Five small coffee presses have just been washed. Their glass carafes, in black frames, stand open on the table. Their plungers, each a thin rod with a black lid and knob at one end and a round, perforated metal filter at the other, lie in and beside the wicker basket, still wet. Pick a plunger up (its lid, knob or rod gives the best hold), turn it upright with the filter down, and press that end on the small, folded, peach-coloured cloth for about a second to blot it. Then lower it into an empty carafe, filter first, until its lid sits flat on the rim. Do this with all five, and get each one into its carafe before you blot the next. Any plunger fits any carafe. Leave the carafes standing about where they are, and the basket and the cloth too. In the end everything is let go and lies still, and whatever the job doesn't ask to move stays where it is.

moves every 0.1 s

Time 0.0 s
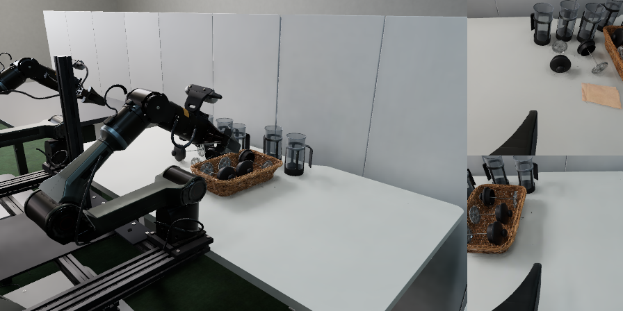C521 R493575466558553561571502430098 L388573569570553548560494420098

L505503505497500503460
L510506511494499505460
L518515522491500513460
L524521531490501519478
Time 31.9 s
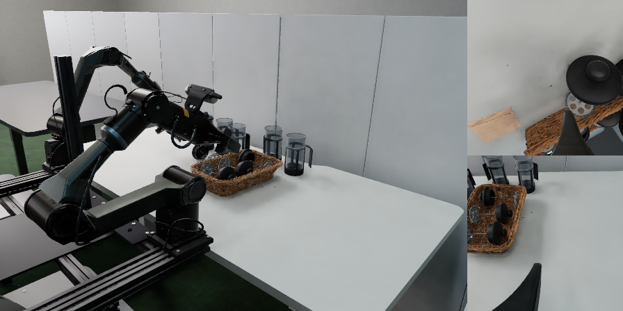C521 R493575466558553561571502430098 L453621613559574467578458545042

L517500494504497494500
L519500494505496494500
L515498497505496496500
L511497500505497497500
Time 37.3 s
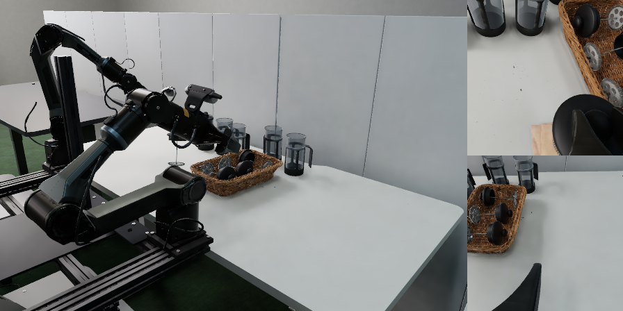C521 R493575466558553561571502430098 L453600572569571513533485407025

L502503468522525492490
L503505480514516493490
L505505489508509494490
L506504496503504496490
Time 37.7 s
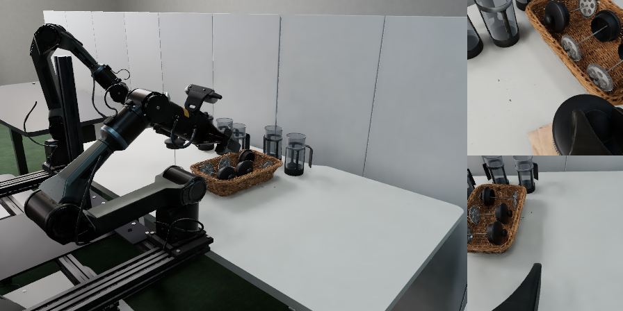C521 R493575466558553561571502430098 L452603566574566510514499401025

L506503499501502497490
L506500500
L506497501
L505496502
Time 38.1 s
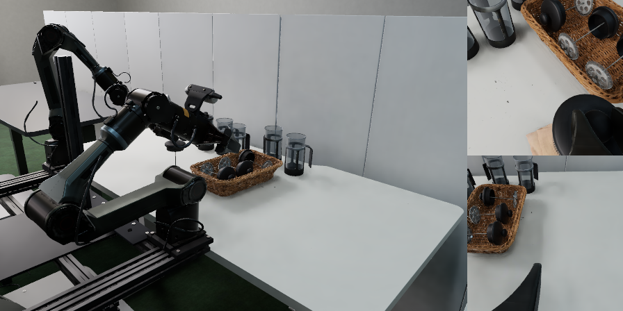C521 R493575466558553561571502430098 L452605565575566509512500401025

L505496502
L505495502
L505495502
L504496502
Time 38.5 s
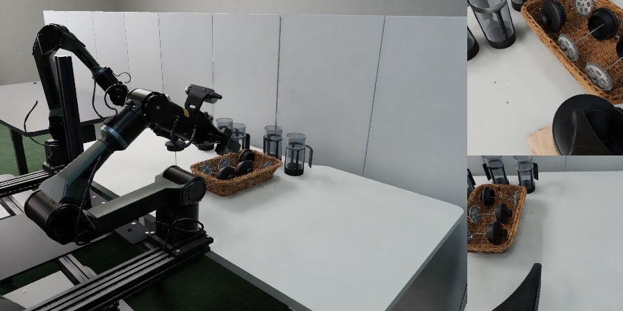C521 R493575466558553561571502430098 L452605565575565509512499401025

L504496501
L503497501
L503497501
L502498501
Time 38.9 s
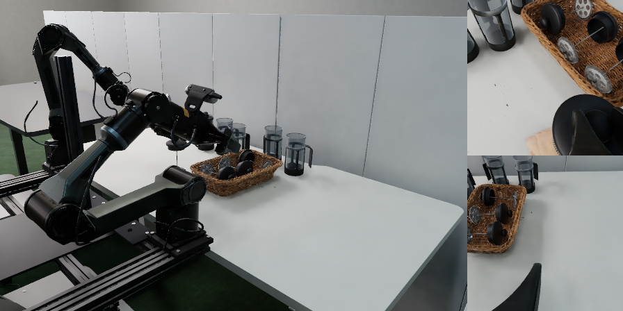C521 R493575466558553561571502430098 L453604565576565509512499401025

hold
hold
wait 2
L499505500501500499490
L498510499
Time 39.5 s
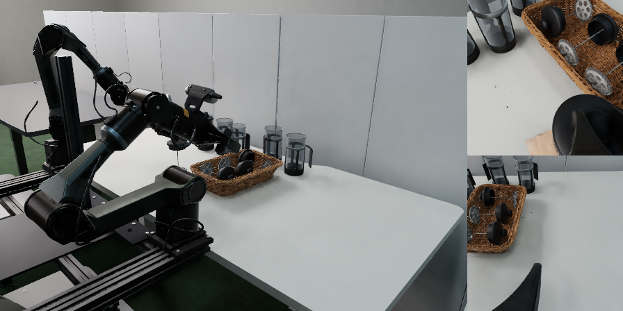C521 R493575466558553561571502430098 L454604565577564509512499401025

L498515499
L497518500
L496517499500500502490
L495515499500500503490
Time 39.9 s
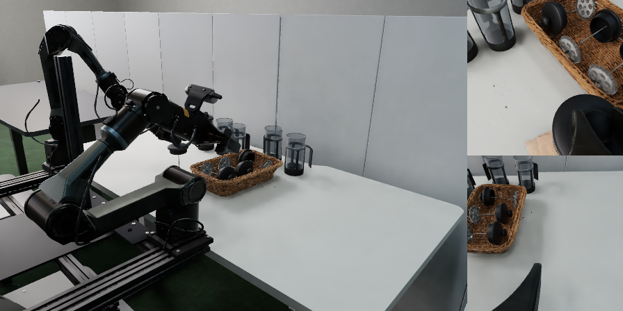C521 R493575466558553561571502430098 L454608565577563509513499401025

L494514498500501504490
L492516498500501505490
L492516498499500506490
L491515498500500506490
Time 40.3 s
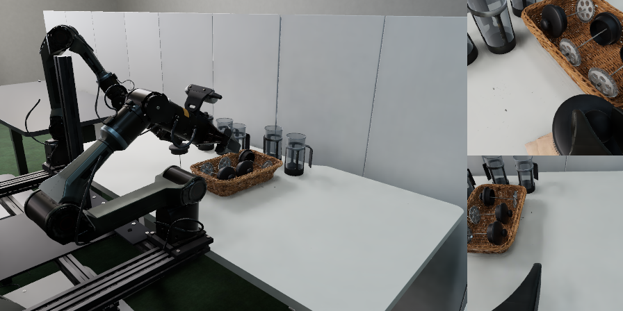C521 R493575466558553561571502430098 L455608566578562510513499401025

L490515498500501506490
L490515498500501506490
L490515498500501506490
L490515498500501506490
L491514498499501506490
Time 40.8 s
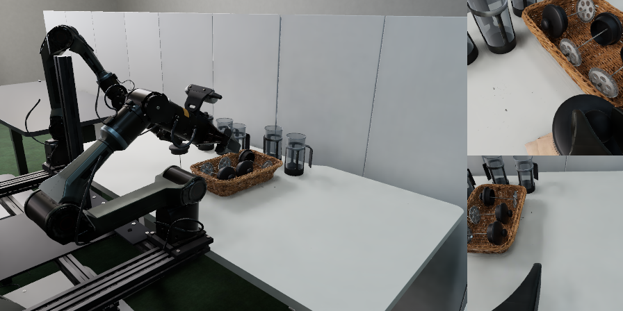C521 R493575466558553561571502430098 L455608566578562510513499401025

L491514498499501506490
L491514498499500506490
L493510498499500504490
L494506499500500503490
L495502499500500502490
L495499499500500501490
L494495499500500500490
